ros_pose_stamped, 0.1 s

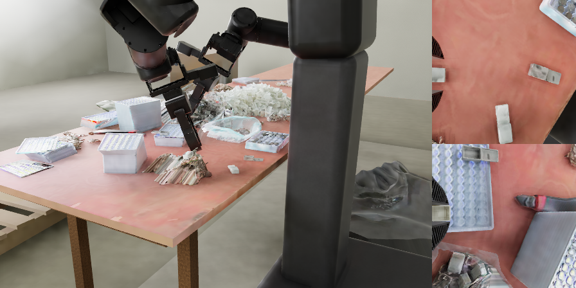R 424 -80 78, 46 18 -87, 32 -95 -3, 17. L 280 102 45, -30 -20 -93, -55 83 0, 32. Camera -284 979 391, 47 -82 -31, -87 -50 0
right_pose: {position: {x: 0.4238, y: -0.0798, z: 0.0777}, orientation: {x: -0.955, y: -0.151, z: -0.250, w: 0.057}}
right_gripper: {position: 0.0170}
left_pose: {position: {x: 0.2805, y: 0.1022, z: 0.0452}, orientation: {x: 0.283, y: -0.942, z: 0.053, w: 0.174}}
left_gripper: {position: 0.0323}

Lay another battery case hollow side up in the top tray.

right_pose: {position: {x: 0.4266, y: -0.0785, z: 0.0701}, orientation: {x: -0.955, y: -0.153, z: -0.249, w: 0.056}}
right_gripper: {position: 0.0111}
left_pose: {position: {x: 0.2717, y: 0.0977, z: 0.0376}, orientation: {x: 0.276, y: -0.946, z: 0.050, w: 0.163}}
left_gripper: {position: 0.0304}
